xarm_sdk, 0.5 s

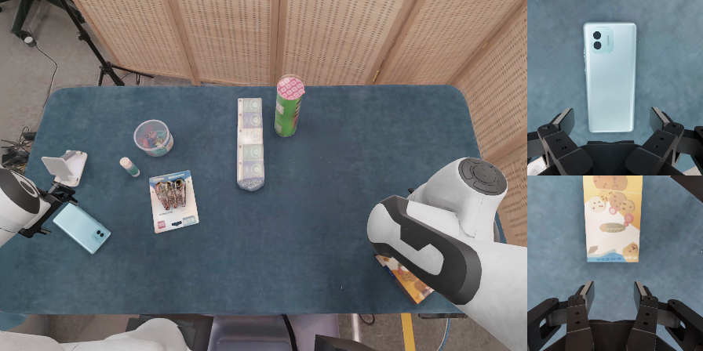R 354 -285 111, -5 0 -100, -68 73 4, 46. L 272 574 69, -2 -1 -100, -90 44 1, 85. Camera 152 3 862, 37 7 -93, 15 -99 -1
right.set_servo_cartesian([354.2, -284.8, 111.1, 178.0, -1.9, -137.1])
right.set_gripper_position(457)
left.set_servo_cartesian([272.4, 573.9, 68.6, 179.3, -1.1, -115.9])
left.set_gripper_position(850)

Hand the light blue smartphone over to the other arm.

right.set_servo_cartesian([354.3, -284.8, 111.1, 178.0, -1.9, -137.1])
right.set_gripper_position(460)
left.set_servo_cartesian([273.8, 575.1, 69.6, 179.9, 0.1, -115.9])
